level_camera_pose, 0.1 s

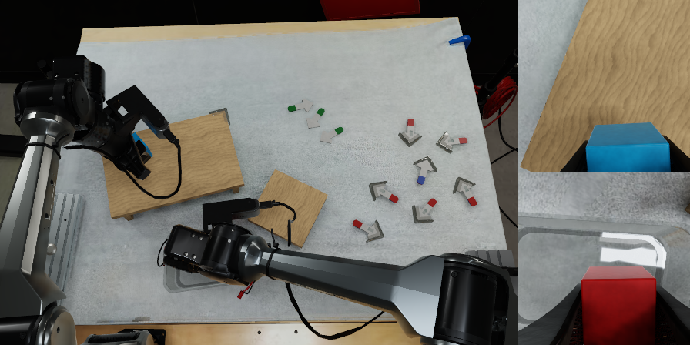R -76 779 144, -5 97 24, 99 2 14, 37. L -229 690 307, 20 96 18, 66 0 -75, 37. Camera 837, -2 93 36, 100 2 0
R481695286495597524599502514037 L443672327520596518566500425037

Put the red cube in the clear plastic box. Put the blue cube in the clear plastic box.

R481698286495597526599502513000 L443673327520596518566500425000
